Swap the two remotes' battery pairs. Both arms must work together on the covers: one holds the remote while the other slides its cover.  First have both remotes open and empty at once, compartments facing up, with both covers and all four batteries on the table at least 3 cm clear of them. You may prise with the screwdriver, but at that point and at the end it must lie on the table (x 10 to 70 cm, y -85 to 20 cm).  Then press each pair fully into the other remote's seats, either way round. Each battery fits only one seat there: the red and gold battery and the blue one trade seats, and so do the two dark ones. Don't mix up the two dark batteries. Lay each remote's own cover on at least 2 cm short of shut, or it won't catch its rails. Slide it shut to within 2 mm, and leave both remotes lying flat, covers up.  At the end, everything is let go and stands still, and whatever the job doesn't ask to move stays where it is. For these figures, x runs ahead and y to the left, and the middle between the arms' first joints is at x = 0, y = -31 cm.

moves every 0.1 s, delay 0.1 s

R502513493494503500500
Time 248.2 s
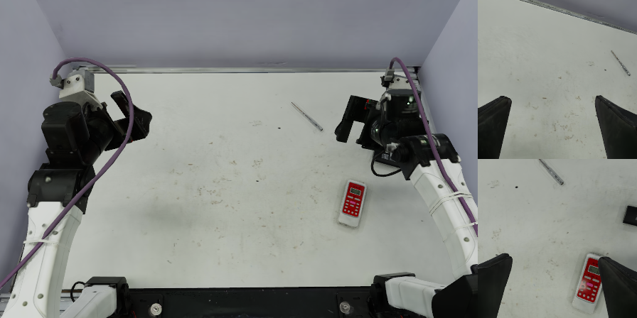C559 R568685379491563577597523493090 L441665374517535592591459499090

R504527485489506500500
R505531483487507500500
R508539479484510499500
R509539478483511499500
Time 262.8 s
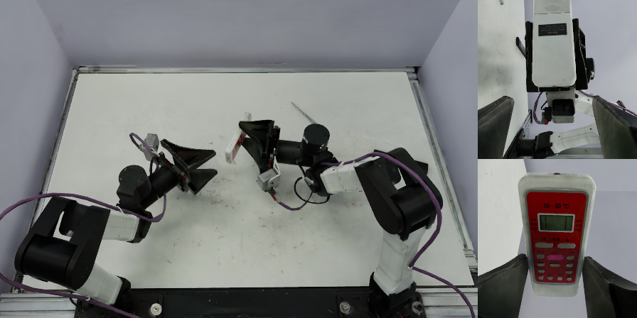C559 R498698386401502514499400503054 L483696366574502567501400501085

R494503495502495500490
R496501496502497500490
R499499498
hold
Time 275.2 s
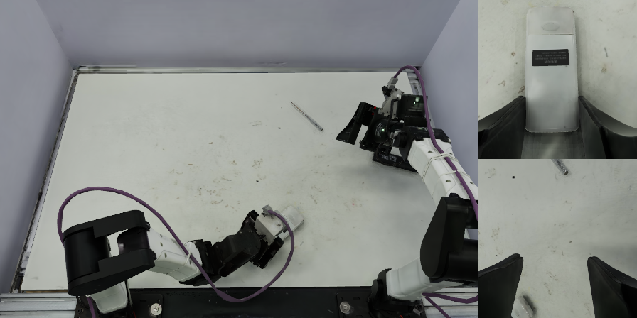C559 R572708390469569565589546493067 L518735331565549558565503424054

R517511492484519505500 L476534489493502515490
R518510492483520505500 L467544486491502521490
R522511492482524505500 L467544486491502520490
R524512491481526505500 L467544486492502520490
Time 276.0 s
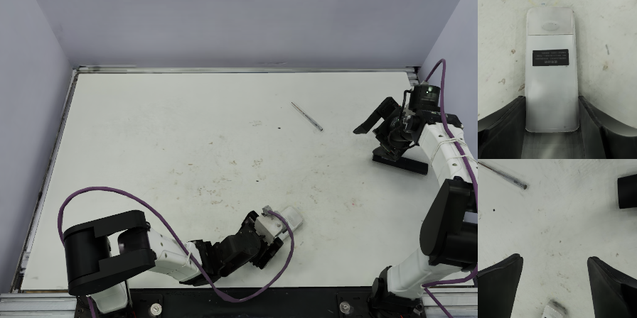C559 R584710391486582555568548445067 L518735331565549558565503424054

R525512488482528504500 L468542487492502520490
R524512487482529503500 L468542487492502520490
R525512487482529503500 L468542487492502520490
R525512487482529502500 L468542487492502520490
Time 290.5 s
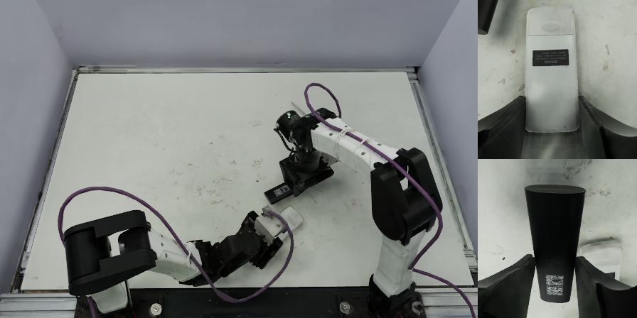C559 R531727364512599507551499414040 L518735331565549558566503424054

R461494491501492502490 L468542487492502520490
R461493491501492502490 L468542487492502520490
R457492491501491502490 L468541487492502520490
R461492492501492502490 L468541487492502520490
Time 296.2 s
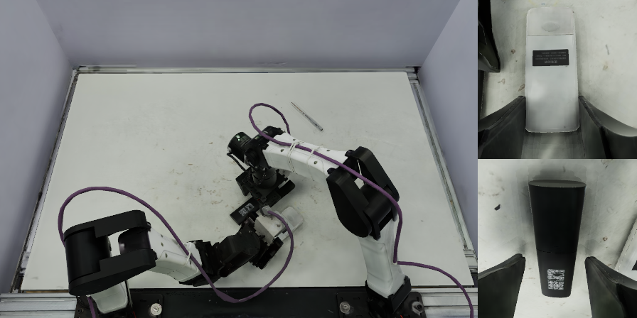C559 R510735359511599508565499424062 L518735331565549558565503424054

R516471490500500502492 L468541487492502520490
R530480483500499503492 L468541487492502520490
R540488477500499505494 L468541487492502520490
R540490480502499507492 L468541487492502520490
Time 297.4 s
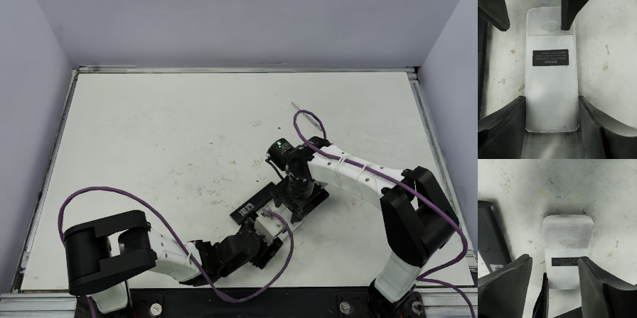C559 R530731347508599508565500424047 L518735331565549558565503424054

R504502497501498506500 L468541487492502520490
R504502498501498506500 L468541487492502520490
R504502497501499506500 L468542487492502520490
R503501498501499506500 L468541487492502520490
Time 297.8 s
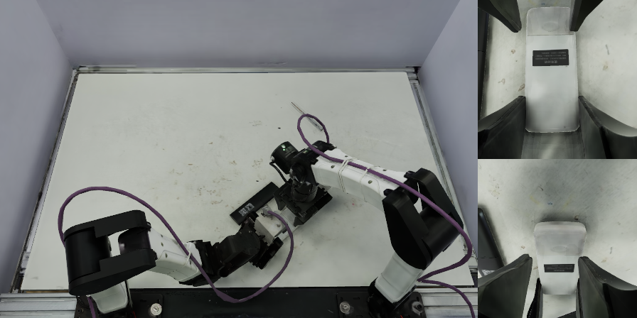C559 R532733346507599508565501424047 L518735331565549558565503424054

R501498498501499506500 L468541487492502520490
R499497499501498506500 L468541487492502520490
R499497499501498506500 L468542487492502520490
R499497498500499505500 L468541487492502520490
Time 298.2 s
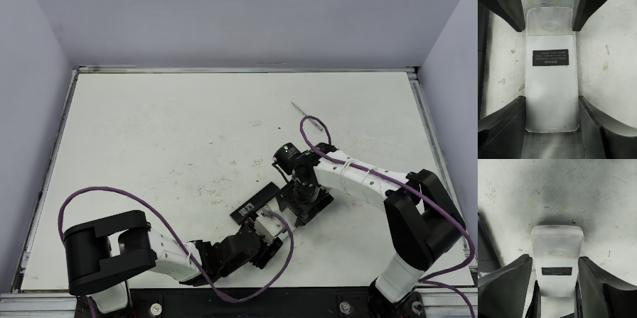C559 R532733346506599508566502425047 L518735331565549558565503424054

R500497498500499505500 L468541487492502520490
R499497499500499504500 L468541487492502520490
R499498499500499503500 L468541487492502520490
L468541487492502520490
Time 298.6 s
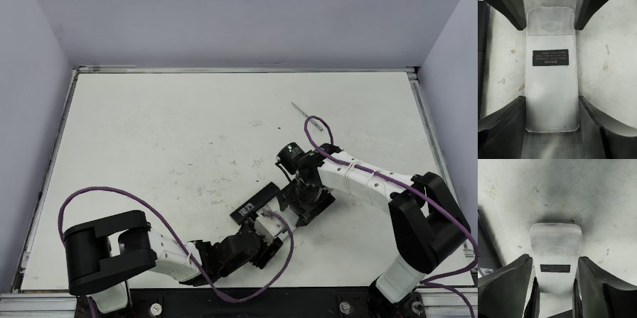C559 R533732346503600508566504425047 L518735331565549558565503424054

L468542487492502520490
L468541487492502520490
L468541487492502520490
L468541487492502520490
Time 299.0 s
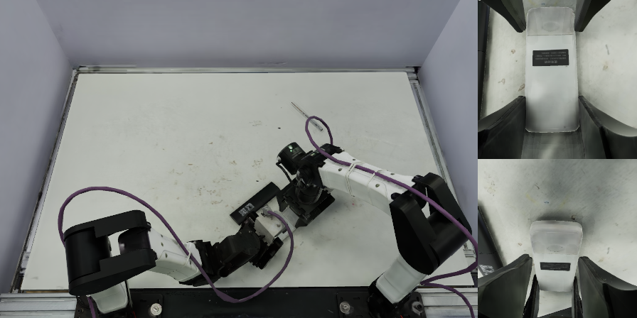C559 R532732346502600508566505425047 L518735331565549558565503424054

R502501502 L468542487492502520490
R502502504 L468541487492502520490
R502502504 L468541487492502520490
R501502503 L468541487492502520490
R500502501 L468541487492502520490
R500502501 L468541487492502520490
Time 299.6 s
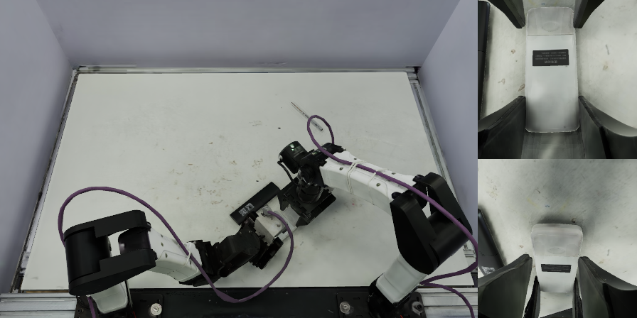C559 R533732346502600508566505425047 L518735331565549558565503424054

R500502501 L468541487492502520490
R500502501 L468541487492502520490
R500502501 L468541487492502520490
R500502501 L468542487492502520490
L468542487492502520490
L468541487492502520490
L468541487492502520490
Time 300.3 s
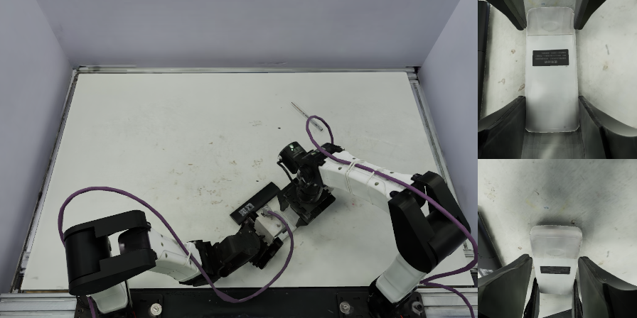C559 R533733346502600507566504425047 L518735331565549558565503424054

L468541487492502520490
L468541487492502520490
L468541487492502520490
L468541487492502520490
L468541487492502520490
L468541487492502520490
R500499501500500499512 L468541487492502520490
R500499501500500500512 L468541487492502520490
R500500501500500499509 L468541487492502520490
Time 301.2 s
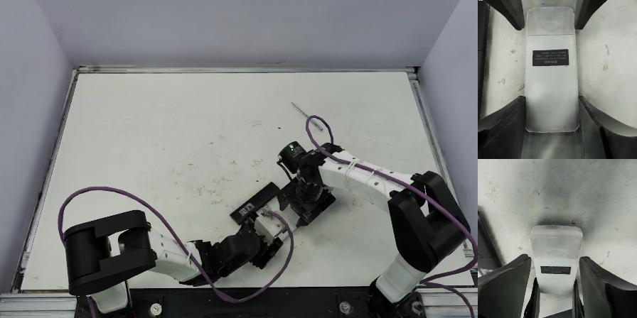C559 R533733347502600508566505425058 L518735331565549558565503424054

L468541487492502520490
L468542487492502520490
L468541487492502520490
R501502499 L468541487492502520490
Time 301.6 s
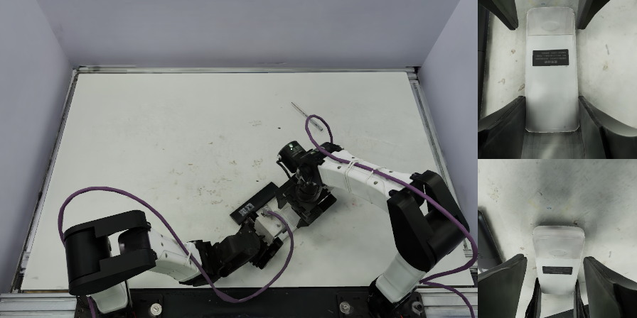C559 R533733347502600508566504425059 L518735331565549558565503424054

R501505498499500499500 L468541487492502520490
R502507498498500498500 L468541487492502520490
R502510497497500497500 L468541487492502520490
R502508497497500498500 L468541487492502520490
R501504498 L468541487492502520490
L468541487492502520490
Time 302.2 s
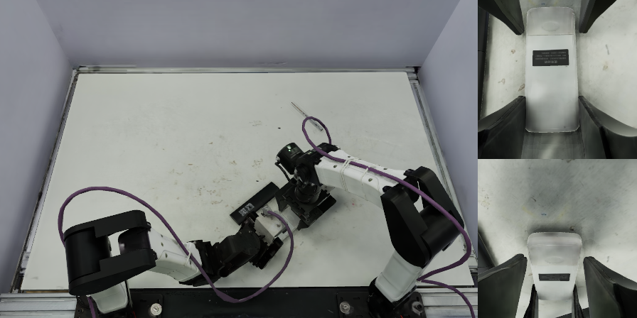C559 R533735346504600505566501425059 L518735331565549558565503424054

L468541487492502520490
L468541487492502520490
L468541487492502520490
L468541487492502520490
L468541487492502520490
L468541487492502520490
L468542487492502520490
R500499500 L468541487492502520490
R500498500 L468541487492502520490
L468541487492502520490
L468541487492502520490
L468541487492502520490
L468541487492502520490
L468541487492502520490
L468541487492502520490
L468541487492502520490
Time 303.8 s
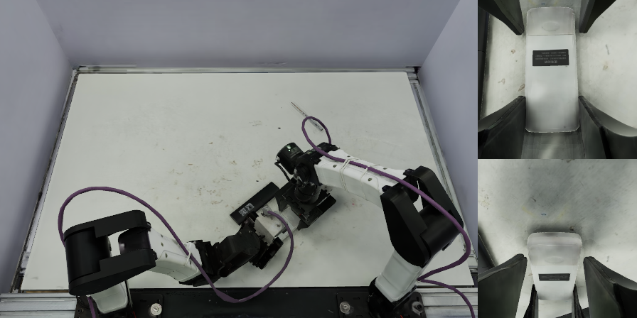C559 R533735346505600505566500425059 L518735331565549558565503424054

L468541487492502520490
L468541487492502520490
L468541487492502520490
R499499500501500501479 L468542487492502520490
R499499500501500500479 L468541487492502520490
R500499500501500500485 L468541487492502520490
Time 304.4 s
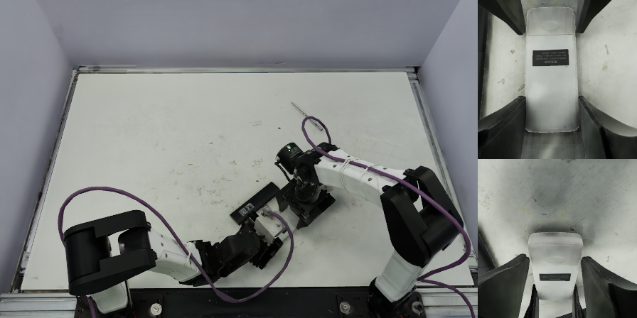C559 R533735346504600505566501425052 L518735331565549558565503424054

R500499499500500500487 L467542487492501520490
R500499499500500500487 L468541487492501520490
R500499499500500500487 L468541488492501520490
L467541488492501520490
L468541487492501520490
L468541487492501520490
L467541488492501520490
L468541488492501520490
L468541487492501520490
L468541487492501520490
L468541487492501520490
L467541488492501520490
L467541488492501520490
L467542488492501520490
L468541487492501520490
R500499500500500500514 L468541487492501520490
R500500500500500500509 L467542488492501520490
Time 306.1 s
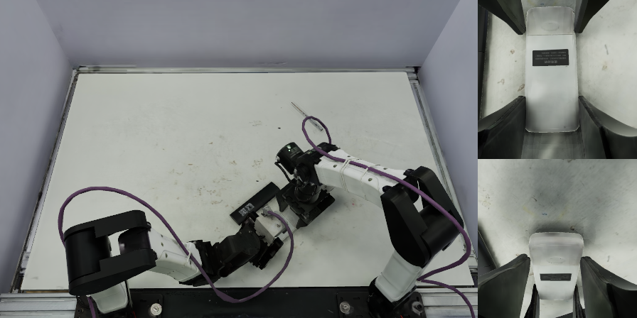C559 R533735346504600505566501425052 L518735331565549558565503424054

R500500500500500500507 L467542488492501520490
R499503501 L468541487492501520490
R499505502 L467541488492501520490
R499505502 L467541488492501520490
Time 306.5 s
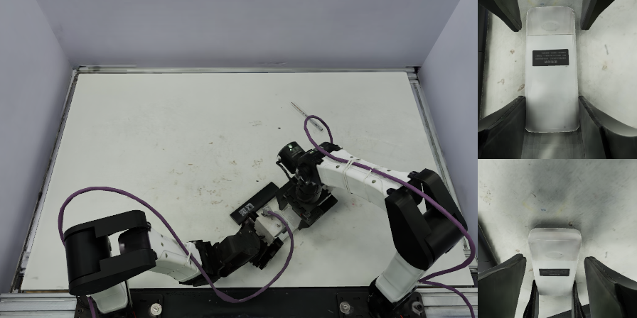C559 R533734346504600505566501425060 L518735331565549558565503424054

R499505502 L467542488492501520490
R499505502 L468541487492501520490
R499505502 L467541488492501520490
R499503502 L467541488492501520490
R498501502 L467541487492501520490
R499499502 L467541488492501520490
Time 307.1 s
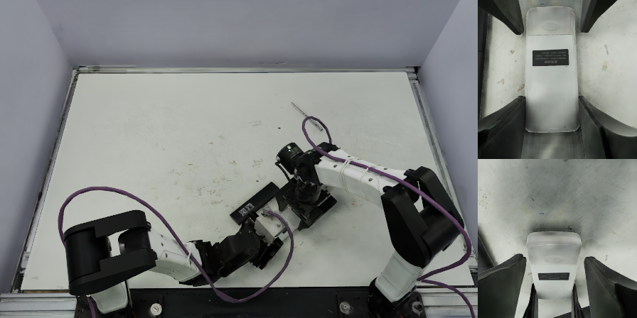C559 R533735346505600504566500425060 L518735331565549558565503424054

L467542488492501520490
L468541487492501520490
L467541488492501520490
L468541488492501520490
L468541488492501520490
R500500500500500500478 L468541488492501520490
R500500500500500500478 L467541487492501520490
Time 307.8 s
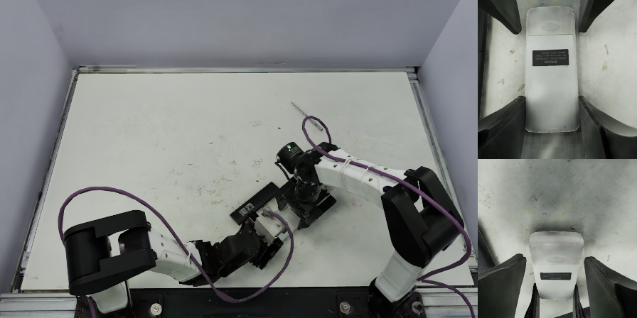C559 R533735346504600505566501425054 L518735331565549558565503424054

R500500500500500500484 L467541488492501520490
R500500500500500500489 L468542487492502520490
R500500500500500500489 L468542487492502520490
R500500500500500500489 L467541487492502520490
L467541487492502520490
L468541488492501520490
L468541487492502520490
L468541487492502520490
L467541488492502520490
L467541488492501520490
L468541487492502520490
L468541487492502520490
R504499504 L468541487492502520490
R507498508501500501490 L468541487492502520490
R512498511 L468541487492502520490
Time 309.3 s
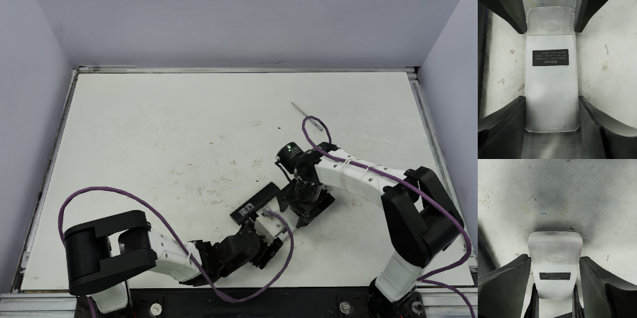C559 R533735346504600505566501425050 L518735331565549558565503424054

R515498514 L468541487492502520490
R517498515 L467542487492501520490
R515499513502500498490 L467542487492501520490
R510499508 L467541487492501520490
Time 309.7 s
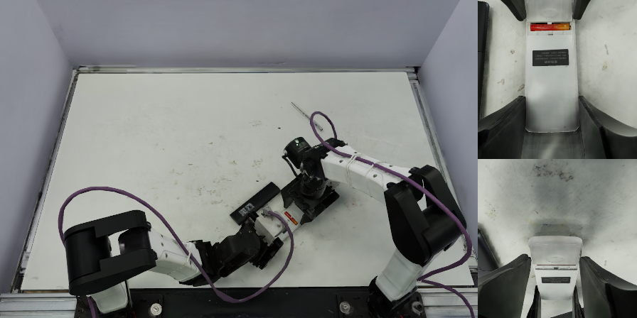C559 R537734350503600505565502424050 L518735331565549558565503424054

R508500506 L467542487492501520490
R510501507 L467541488492501520490
R512501507 L467541487492501520490
R511502506 L467541487492501520490
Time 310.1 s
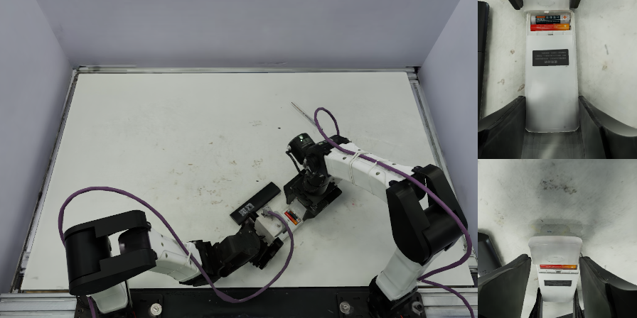C559 R538734352502600506566503425050 L518735331565549558565503424054

R508501504 L467541488492501520490
R506501503 L467541487492501520490
R505501501 L467541488492501520490
R504502501 L467541487492501520490
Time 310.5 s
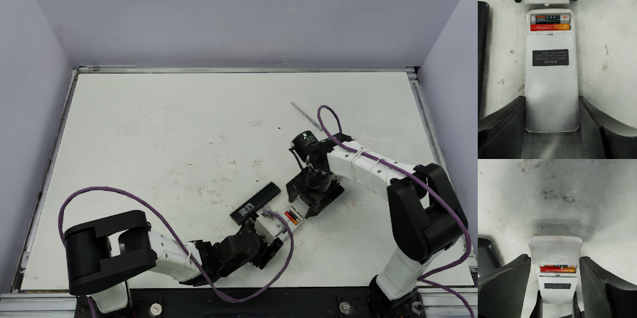C559 R539734353502600506566503425050 L518735331565549558565503424054

R504502500 L467541487492501520490
R504502500 L467541487492501520490
R504502500 L467541487492501520490
R503501500 L467542487492501520490
R502501500 L467541488492501520490
